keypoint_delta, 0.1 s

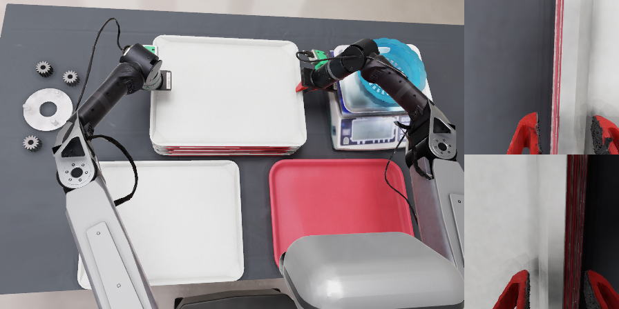R 326 885 460, -27 96 6, 96 27 3, 24. L -112 884 445, -1 96 27, 100 0 4, 24. Camera 1010, 12 95 28, 99 -13 0

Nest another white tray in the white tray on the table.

R500499500504502499495499499 L500500500496500500505500500
